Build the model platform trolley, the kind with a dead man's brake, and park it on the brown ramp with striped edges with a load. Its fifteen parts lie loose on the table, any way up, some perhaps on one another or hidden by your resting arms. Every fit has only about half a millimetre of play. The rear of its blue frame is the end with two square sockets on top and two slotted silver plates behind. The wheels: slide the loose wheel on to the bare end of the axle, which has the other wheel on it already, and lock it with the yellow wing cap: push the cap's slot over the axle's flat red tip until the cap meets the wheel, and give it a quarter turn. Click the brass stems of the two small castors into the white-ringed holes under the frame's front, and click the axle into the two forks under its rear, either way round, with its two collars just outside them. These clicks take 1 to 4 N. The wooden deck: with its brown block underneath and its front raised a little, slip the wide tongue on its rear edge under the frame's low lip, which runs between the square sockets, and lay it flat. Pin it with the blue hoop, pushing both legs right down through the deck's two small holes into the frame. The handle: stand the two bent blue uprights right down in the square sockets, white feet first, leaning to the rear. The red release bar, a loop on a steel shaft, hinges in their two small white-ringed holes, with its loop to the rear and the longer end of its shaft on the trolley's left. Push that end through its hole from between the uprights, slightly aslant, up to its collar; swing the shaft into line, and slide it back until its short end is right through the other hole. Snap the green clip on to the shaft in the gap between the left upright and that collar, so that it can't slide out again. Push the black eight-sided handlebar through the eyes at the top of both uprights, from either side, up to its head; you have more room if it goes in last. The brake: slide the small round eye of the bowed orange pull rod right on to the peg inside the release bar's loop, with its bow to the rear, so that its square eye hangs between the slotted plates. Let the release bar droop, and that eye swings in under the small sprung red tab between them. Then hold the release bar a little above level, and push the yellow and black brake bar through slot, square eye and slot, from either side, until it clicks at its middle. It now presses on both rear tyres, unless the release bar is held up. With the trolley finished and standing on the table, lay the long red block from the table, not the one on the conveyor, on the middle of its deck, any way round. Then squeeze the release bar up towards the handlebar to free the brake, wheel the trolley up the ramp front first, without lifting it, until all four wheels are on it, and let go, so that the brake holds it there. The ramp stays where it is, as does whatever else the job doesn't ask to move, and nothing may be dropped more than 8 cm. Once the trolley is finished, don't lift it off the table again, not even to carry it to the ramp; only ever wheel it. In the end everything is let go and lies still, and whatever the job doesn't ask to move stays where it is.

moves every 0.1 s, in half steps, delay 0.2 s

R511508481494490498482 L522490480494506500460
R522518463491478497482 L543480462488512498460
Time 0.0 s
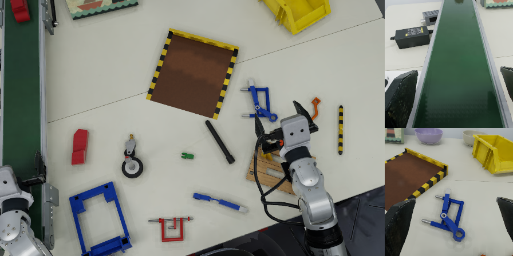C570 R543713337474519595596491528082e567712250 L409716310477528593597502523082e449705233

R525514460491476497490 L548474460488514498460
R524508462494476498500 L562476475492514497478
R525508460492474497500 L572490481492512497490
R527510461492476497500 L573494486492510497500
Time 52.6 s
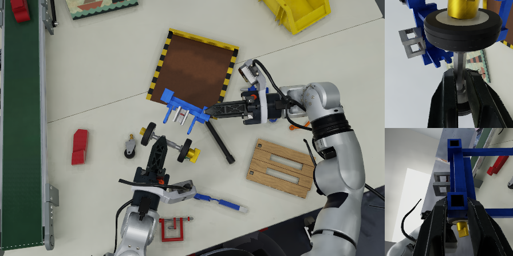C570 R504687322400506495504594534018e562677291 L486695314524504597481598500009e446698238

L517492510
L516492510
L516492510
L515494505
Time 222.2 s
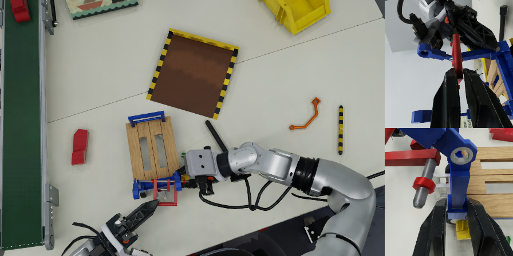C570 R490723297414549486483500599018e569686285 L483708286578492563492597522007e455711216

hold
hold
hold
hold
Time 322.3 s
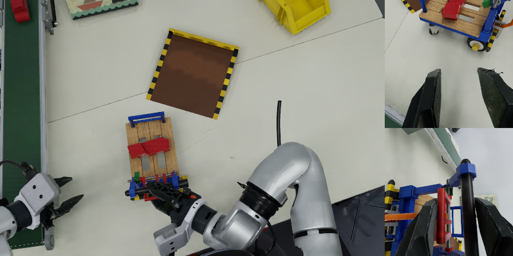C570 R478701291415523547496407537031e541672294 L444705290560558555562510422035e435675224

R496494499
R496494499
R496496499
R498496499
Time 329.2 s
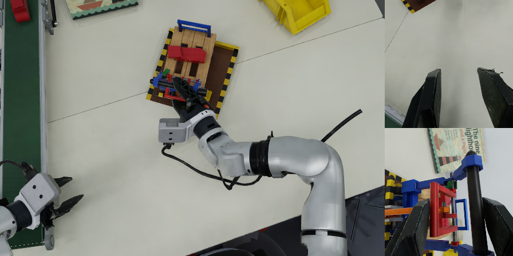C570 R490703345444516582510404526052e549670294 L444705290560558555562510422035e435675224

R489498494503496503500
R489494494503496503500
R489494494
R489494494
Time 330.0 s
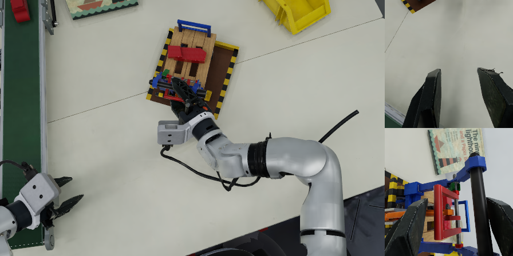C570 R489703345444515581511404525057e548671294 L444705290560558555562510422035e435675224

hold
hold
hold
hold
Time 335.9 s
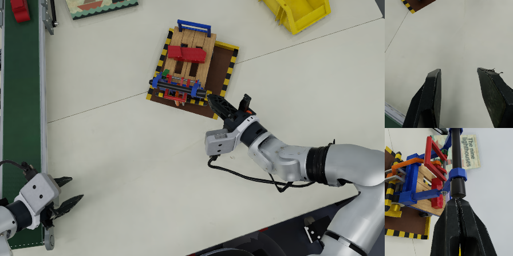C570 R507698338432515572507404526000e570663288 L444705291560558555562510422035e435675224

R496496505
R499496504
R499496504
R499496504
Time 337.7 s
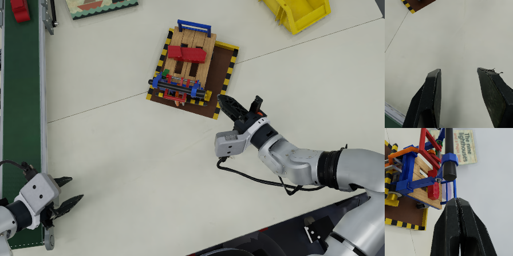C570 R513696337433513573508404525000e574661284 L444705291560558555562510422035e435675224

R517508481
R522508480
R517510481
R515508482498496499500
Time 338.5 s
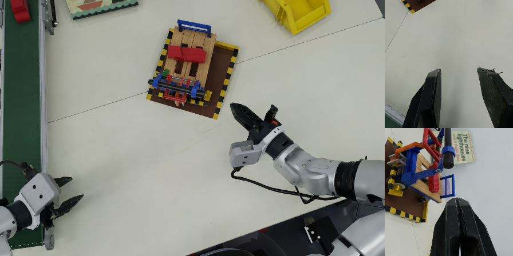C570 R519695332432512572508403524000e579659279 L444705291560558555562510422035e435675224

R505512491
R505512493
R506512496
R506512496
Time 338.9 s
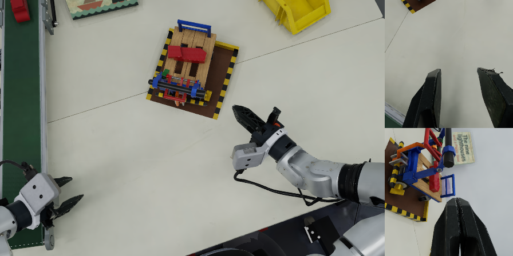C570 R520695331431512572508403525000e580659278 L444705291560558555562510422035e435675224

R506512496
R503508497
R503504499
hold
hold
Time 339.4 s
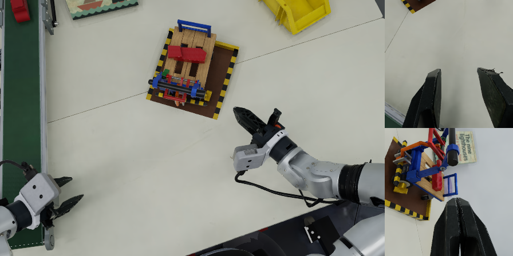C570 R520696330432514572508404526000e580659278 L444705291560558555562510422035e435675224

hold
hold
hold
hold
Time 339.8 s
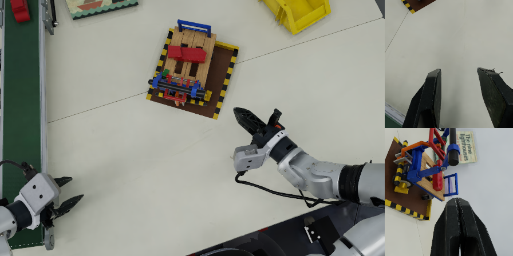C570 R520696330432514572508404526000e580659278 L444705291560558555562510422035e435675224

hold
hold
hold
hold
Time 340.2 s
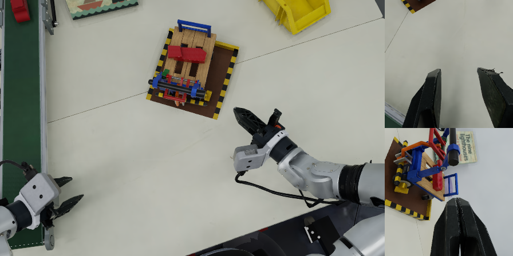C570 R520696330432514572508404526000e580659278 L444705291560558555562510422035e435675224

hold
hold
hold
hold
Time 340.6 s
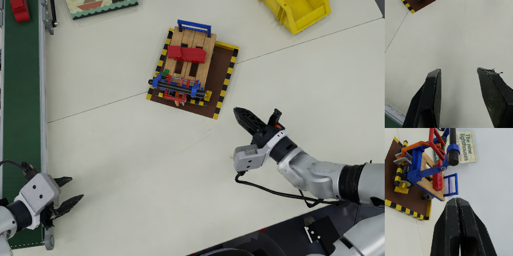C570 R520696330432514572508404526000e580659278 L444705291560558555562510422035e435675224

done
